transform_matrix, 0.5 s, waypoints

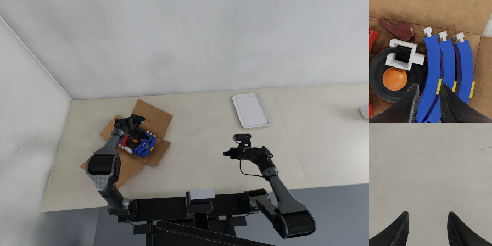R 218 -246 158, 38 18 -91, 2 -98 -19, 41. L 367 246 99, 16 -13 -98, -43 -90 4, 22. Camera -99 27 1070, 49 -3 -87, -7 -100 0
right matrix: 0.924 0.020 0.381 0.218 -0.053 -0.982 0.180 -0.246 0.377 -0.187 -0.907 0.158; gripper: 0.041
left matrix: 0.886 -0.434 0.161 0.367 -0.418 -0.900 -0.126 0.246 0.199 0.044 -0.979 0.099; gripper: 0.022

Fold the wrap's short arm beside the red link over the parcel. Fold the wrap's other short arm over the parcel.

right matrix: 0.952 -0.006 0.307 0.248 -0.118 -0.931 0.347 -0.186 0.284 -0.366 -0.886 0.153; gripper: 0.035
left matrix: 0.927 -0.341 0.157 0.398 -0.305 -0.927 -0.218 0.302 0.220 0.154 -0.963 0.087; gripper: 0.021
